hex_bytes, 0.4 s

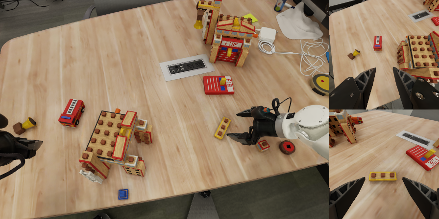R 264 676 334, -61 70 37, 52 0 86, 89. L -361 520 206, 9 86 50, 98 0 -18, 41. Camera 744, 0 86 51, 100 0 0

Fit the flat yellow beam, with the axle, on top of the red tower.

7FD7FC90C8077FF7FB001800800800800800800883
